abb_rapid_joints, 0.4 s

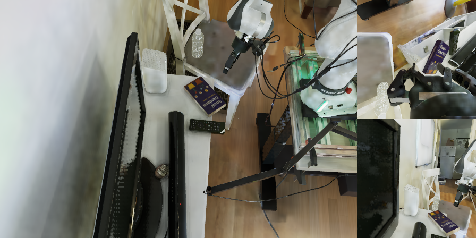R joints -83 44 39 -144 41 173 -66, 346 -188 83, 33 40 -86, 35 79 50, 74. Camera 520 712 1296, 3 -46 -89, -100 -7 1
MoveAbsJ [-83.4,44.5,39.0,-143.9,41.1,173.0,-66.1], vmax, fine, tool0;
g_MoveTo 73.6;

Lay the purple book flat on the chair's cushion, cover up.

MoveAbsJ [-91.7,51.1,40.5,-143.4,41.1,161.5,-69.5], vmax, fine, tool0;
g_MoveTo 78.3;
